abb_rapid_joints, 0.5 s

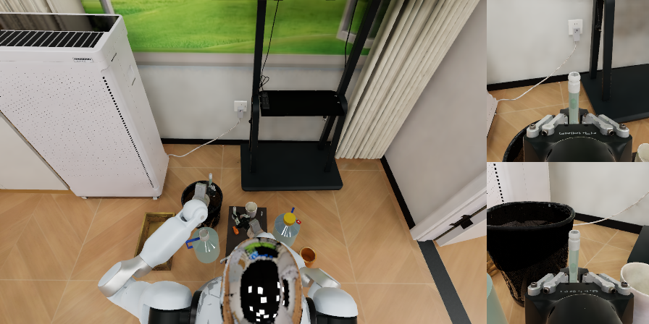R joints -42 78 -28 56 30 4 1, 593 84 212, 72 57 -40, 62 -79 -1, 15. L joints 40 -46 8 -106 -66 35 -39, 630 201 458, 84 -8 -53, -13 -99 -4, 15. Camera -104 36 1549, 63 0 -78, 4 -100 2
T_ROB_R: MoveAbsJ [-41.7,78.0,-27.5,56.0,29.8,3.9,1.4], vmax, fine, tool0;
T_ROB_R: g_MoveTo 14.6;
T_ROB_L: MoveAbsJ [40.4,-46.4,7.9,-106.2,-66.4,34.6,-38.8], vmax, fine, tool0;
T_ROB_L: g_MoveTo 14.8;

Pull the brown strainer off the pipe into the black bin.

T_ROB_R: MoveAbsJ [-41.3,78.7,-27.6,55.0,29.8,3.9,1.7], vmax, fine, tool0;
T_ROB_R: g_MoveTo 0.0;
T_ROB_L: MoveAbsJ [40.0,-46.5,7.7,-106.1,-66.7,34.8,-39.1], vmax, fine, tool0;
T_ROB_L: g_MoveTo 0.3;
